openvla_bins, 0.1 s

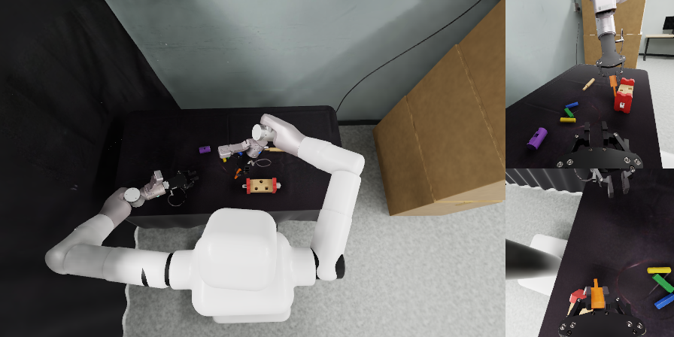R -64 13 1093, -44 58 68, -32 -82 48, 19. L -260 33 1085, 89 -34 32, 43 85 -30, 19. Camera 1189, 1 -35 -94

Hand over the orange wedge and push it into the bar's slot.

129 131 129 127 141 128 0 128 128 128 128 128 128 73
